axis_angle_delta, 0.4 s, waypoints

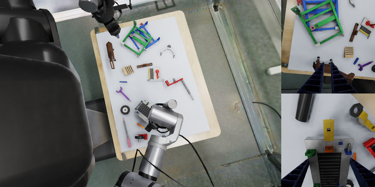R 294 -43 45, 0 -1 -100, -79 -61 1, 92. L 203 408 155, 24 -14 -96, 28 -94 20, 17. Camera 211 -50 995, 4 16 -99, 97 -24 0

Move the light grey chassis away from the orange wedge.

right position: 0.1 0.1 4.6; rotation: 0.78 -0.53 0.33 0.5; gripper: 5.0
left position: 0.0 0.0 0.0; gripper: 1.7
